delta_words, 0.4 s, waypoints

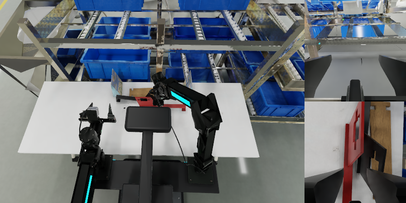R 5 866 473, -24 94 25, 2 -25 97, 36. L -261 737 366, 5 2 100, -100 -3 5, 84. Camera 1004, -1 89 46, 100 1 0

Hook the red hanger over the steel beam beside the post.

R left 9 up 2 tipnear 2 cw 2 tipleft 2 open 1 L right 0
